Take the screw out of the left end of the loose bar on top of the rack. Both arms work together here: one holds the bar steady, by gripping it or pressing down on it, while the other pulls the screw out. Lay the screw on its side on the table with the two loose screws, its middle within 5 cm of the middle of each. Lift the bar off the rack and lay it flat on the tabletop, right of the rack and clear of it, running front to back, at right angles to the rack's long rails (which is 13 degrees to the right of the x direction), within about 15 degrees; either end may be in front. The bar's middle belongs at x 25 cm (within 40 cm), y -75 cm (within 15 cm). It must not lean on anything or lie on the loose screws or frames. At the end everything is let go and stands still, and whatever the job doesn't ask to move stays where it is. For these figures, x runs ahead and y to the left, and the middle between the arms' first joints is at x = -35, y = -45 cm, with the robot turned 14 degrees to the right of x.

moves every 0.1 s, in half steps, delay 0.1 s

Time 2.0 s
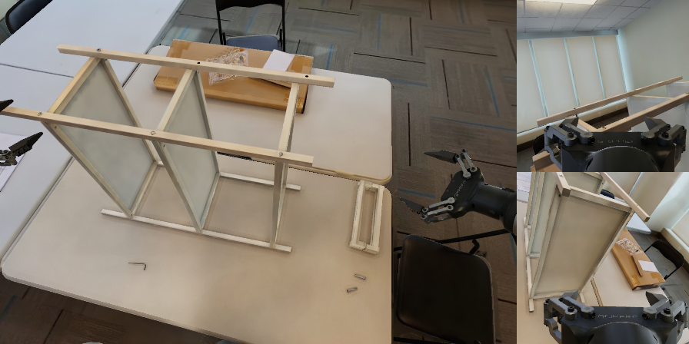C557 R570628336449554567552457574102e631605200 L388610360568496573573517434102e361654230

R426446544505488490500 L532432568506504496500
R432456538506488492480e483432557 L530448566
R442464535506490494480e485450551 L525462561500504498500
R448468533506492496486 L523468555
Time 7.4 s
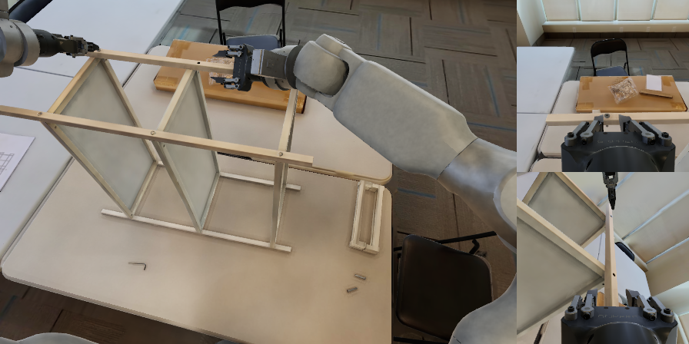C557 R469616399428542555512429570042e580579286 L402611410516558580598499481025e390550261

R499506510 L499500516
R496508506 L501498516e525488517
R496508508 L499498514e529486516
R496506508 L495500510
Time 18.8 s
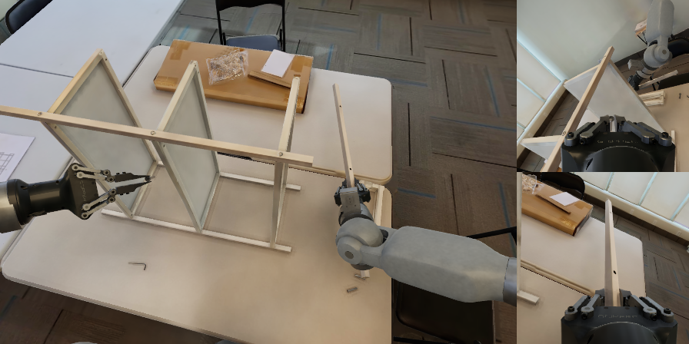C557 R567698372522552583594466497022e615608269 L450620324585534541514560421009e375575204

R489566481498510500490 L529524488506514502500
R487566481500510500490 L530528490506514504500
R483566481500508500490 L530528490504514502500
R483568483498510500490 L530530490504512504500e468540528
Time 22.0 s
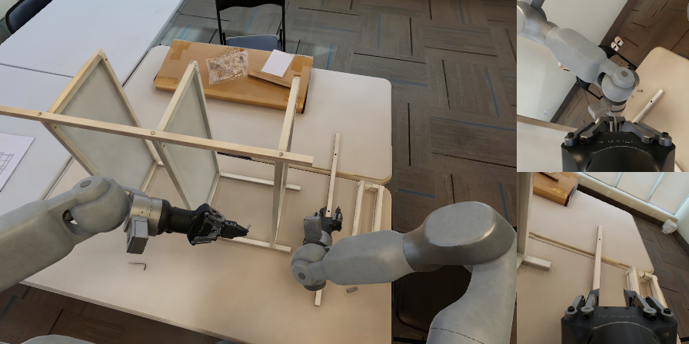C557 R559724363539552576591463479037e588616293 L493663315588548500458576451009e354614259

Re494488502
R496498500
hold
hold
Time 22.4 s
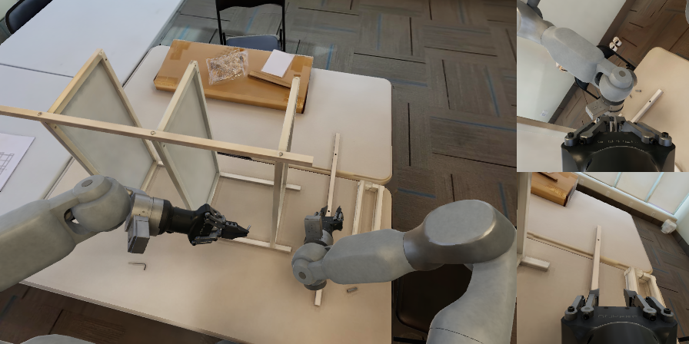C557 R559724363539552576591463479037e588615293 L493663316588548500458576451009e355616261

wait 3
R523490489 L522520497506504504500
R549478479 L546538493510510507500
R565474474 L557542485508514508500
R563474474 L555544485508512508500
R563474472 L555546487510510507500
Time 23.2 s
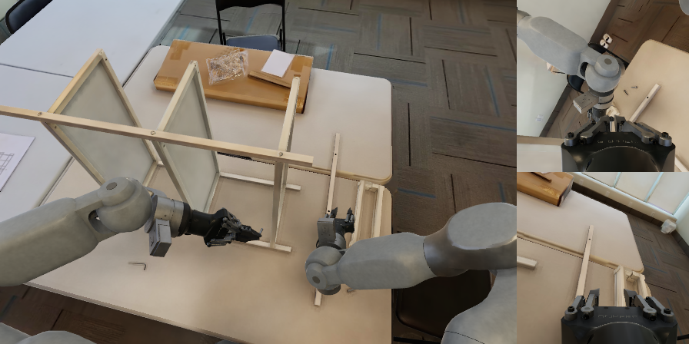C557 R568720360538552576591463480037e594610289 L502670316585553498451577460009e358625272

R563472474 L553548485508512508500
R561474473 L553546481508512506500
R562474470500500502500 L551548487510510505500
R562476468 L549550485508510508500e547566547
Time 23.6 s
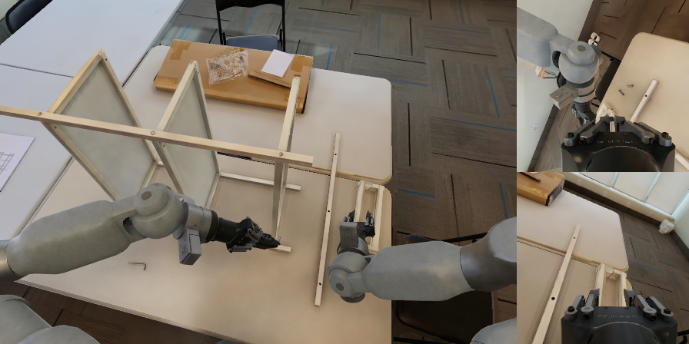C557 R580714355538552577591464480037e603603280 L513680314582558497444577470009e366637284

R562478466498498502500 L551550487508508508500e553568545
R558482463498496504500 L554546491510506505500
R562482458498498504500 L551548489510508505500
R558486455498496506500 L551550489508508508500
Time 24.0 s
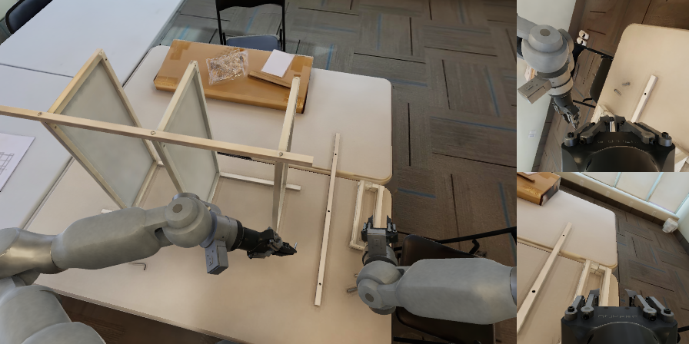C557 R591710348534554577592466483037e613596268 L523689312578562498439577480009e376649294

R555488453498494508500 L554550493510506507500
R557490449498494508500 L554546493512506507500
R553492447498494508500 L550550491510506507500
R553494443497492510500 L552550493512506507500e565548522
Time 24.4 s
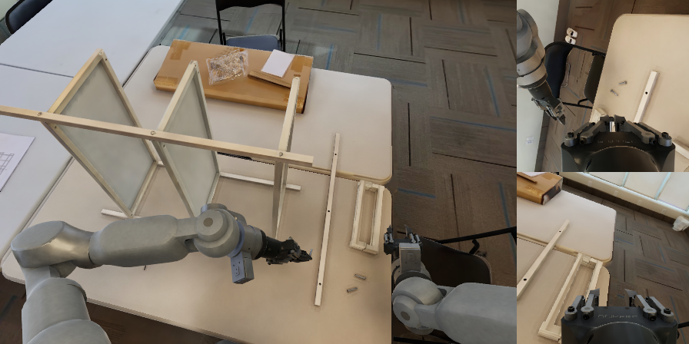C557 R601708339526556579595471488037e622590249 L534699311575566500434575490009e389658301

R551496443497492512500e533490374 L550552495513506509500e567548518
R551496443499492512500e525494376 L552552491511504509500
R547500441499492514500 L552554495513504509500
R549500443499492512500 L550552491512504507500
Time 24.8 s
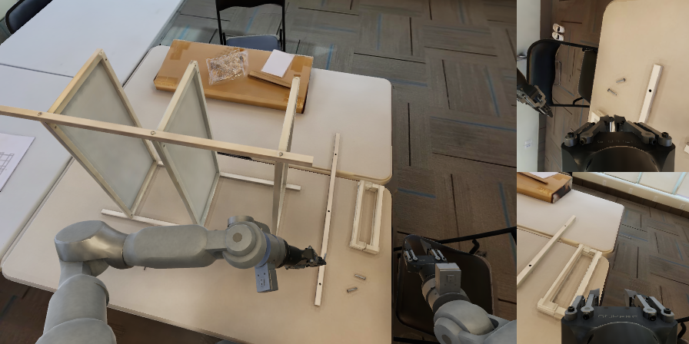C557 R609708327514560579598481497037e627587227 L545708311571570505430571500009e402666305

R551500443499490512500 L548554495514504507500
R551502439497490512500 L546556493515504509500
R551502441497490512500 L546556493515504511500
R549502443499490512500e492486460 L544558494515504511500
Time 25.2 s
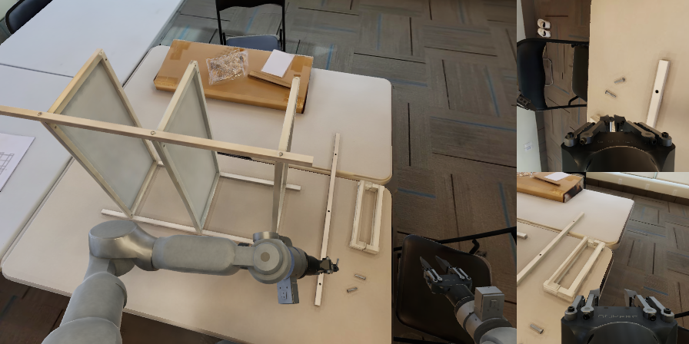C557 R616708316500562579599492507037e625581216 L556718310567573511426567510009e416671308

R553502441499490510500e496496456 L542560494517502509500e562530493
R547502445499490510500 L536558496515502509500e555530489
R536502466498494506500 L522542491506502508500
R521502487 L516534497506502506500
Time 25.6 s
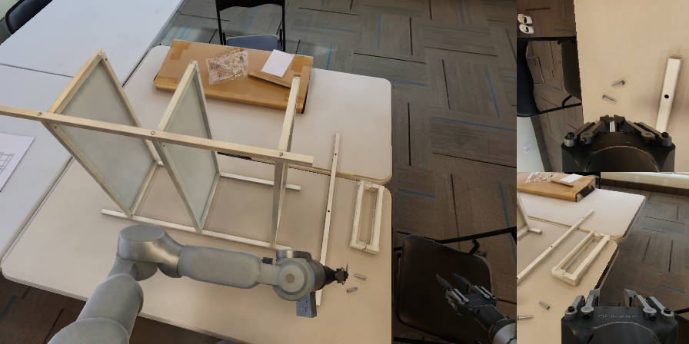C557 R623708305488562577599501515037e624579210 L564728309563575518423561518009e428676308

R506500500e503510476 L516534497508502506500
Re505512474 L516532493508502506500
L512528493506500504500
L508524494504500504500
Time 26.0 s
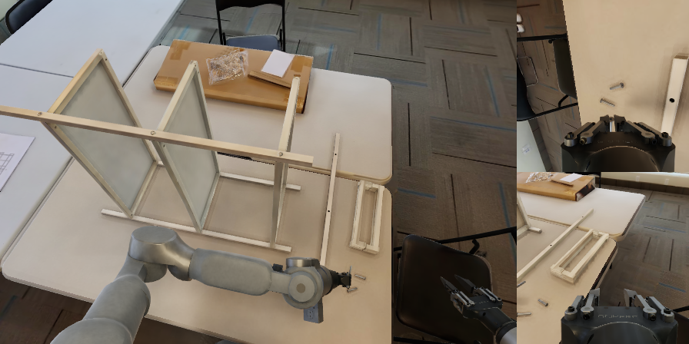C557 R624708304487562577599501515037e624580207 L568733309561576522421557522009e433677307

R502504498 L506520494
L506516498504502502500
Re503508482 L506516498504500504500
Re501508480 L506516494
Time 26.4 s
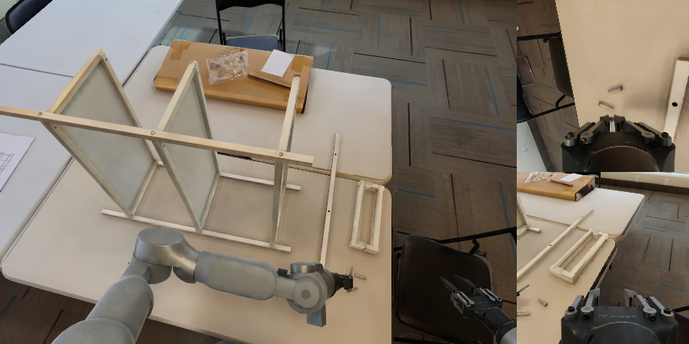C557 R624708304487562577599501515037e624580207 L569737309560577524420555524009e436678307

L508514494502502502500
L502512496
L502506494
L500504496
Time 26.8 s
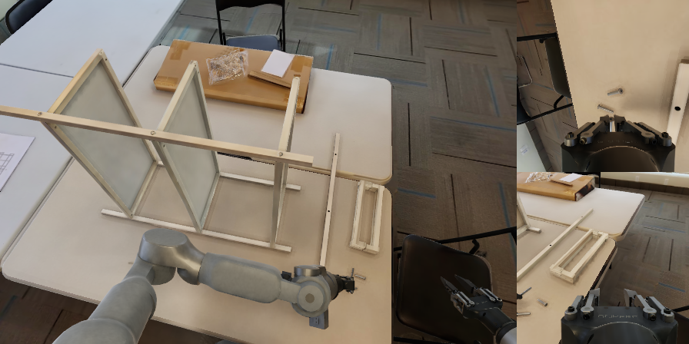C557 R625708304488562577599501515037e624581205 L570738309559577525419554525009e438679307

L500504496
L500504496
L500504496
hold
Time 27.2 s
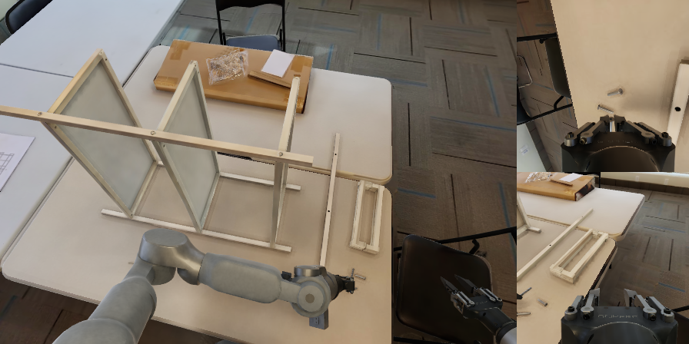C557 R625708304488562577599501515037e624581205 L570739309559577525419554525009e438679306

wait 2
L500522498
L498542498
L496540498
L496524502
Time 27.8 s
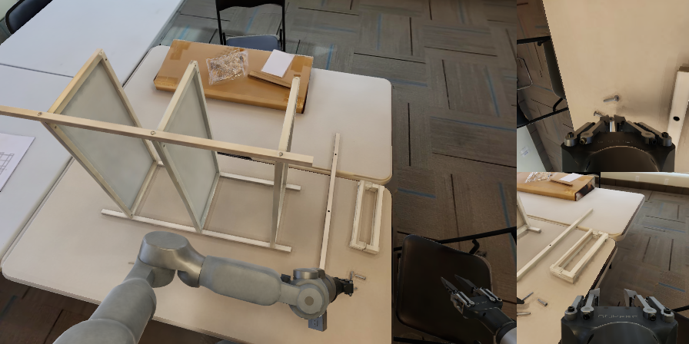C557 R625708304488562577599501515037e624581205 L570744308559577524420554526009e438680305

L500508504502498500514
L500504500500498500511
L500500500500500500508
hold
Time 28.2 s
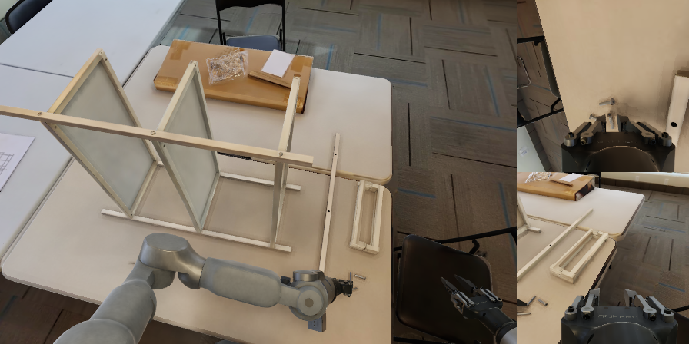C557 R625708304488562577599501515037e624581205 L570746308559577525419554525019e438681305

hold
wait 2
L500488500
L500478500
L490444503
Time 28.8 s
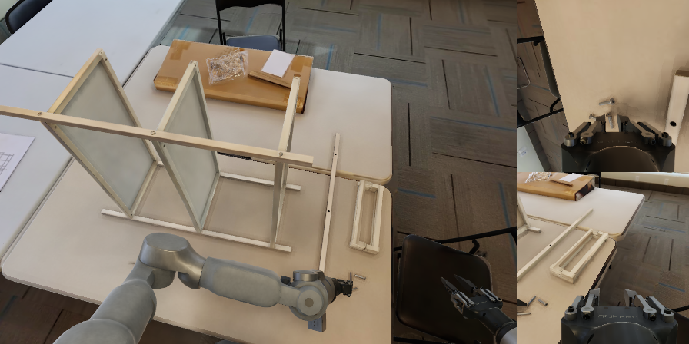C557 R625708304488562577599501515037e624581205 L570745308559577525419553525019e438680305

L478416507
L467400510
L456402506e457480512
L474440501e472494504
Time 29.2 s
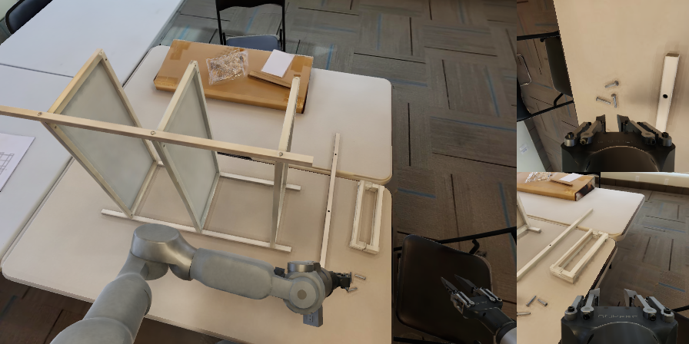C557 R625708304488562577599501515037e624581205 L564730310558577525419553525019e434676309

L498476496
L500498494
hold
hold
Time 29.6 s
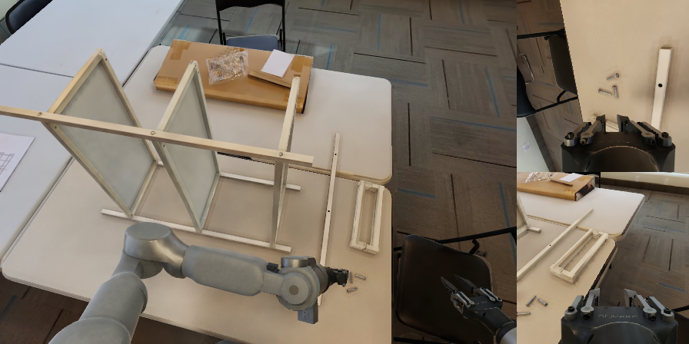C557 R625708304488562577599501515037e624581205 L562725311559577525419553526019e431675309

hold
hold
hold
hold
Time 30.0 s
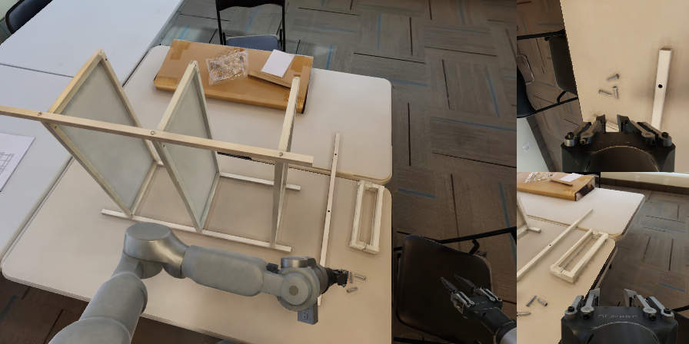C557 R625708304488562577599501515037e624581205 L562725310559577525419553526019e431675309

hold
hold
hold
hold
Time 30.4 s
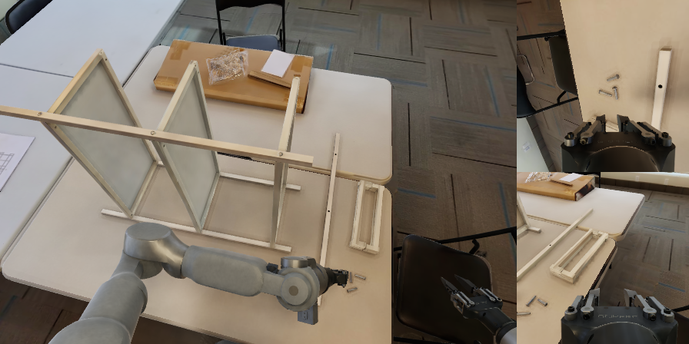C557 R625708304488562577599501515037e624581205 L562725310559577525419553526019e431675309

hold
hold
hold
hold
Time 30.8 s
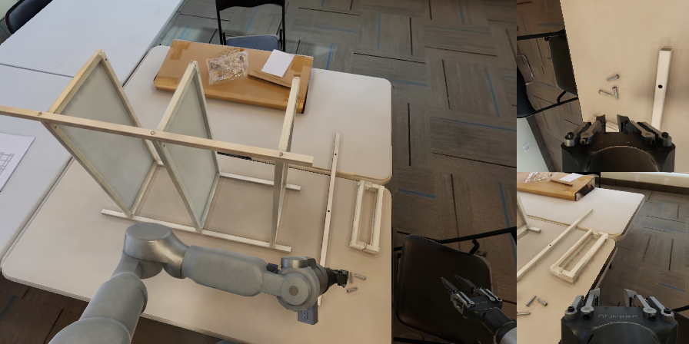C557 R625708304488562577599501515037e624581205 L562725310559577525419553526019e431675309

done
